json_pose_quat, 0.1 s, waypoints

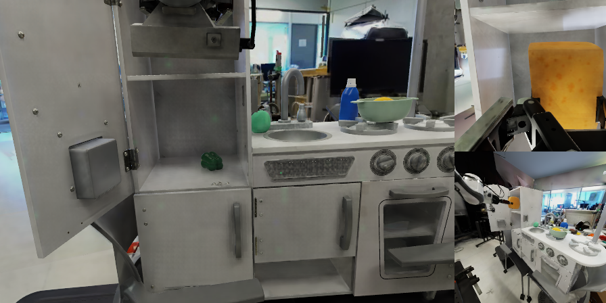R 770 278 329, 94 -28 -17, 30 95 5, 48. Camera 207 406 231, 92 -30 -24, -32 -95 -4
{"arm": {"position": [0.770, 0.278, 0.329], "rotation": [0.640, 0.133, 0.753, -0.076], "gripper": 0.048}}

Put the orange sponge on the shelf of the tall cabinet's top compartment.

{"arm": {"position": [0.812, 0.290, 0.313], "rotation": [0.638, 0.096, 0.761, -0.071], "gripper": 0.009}}
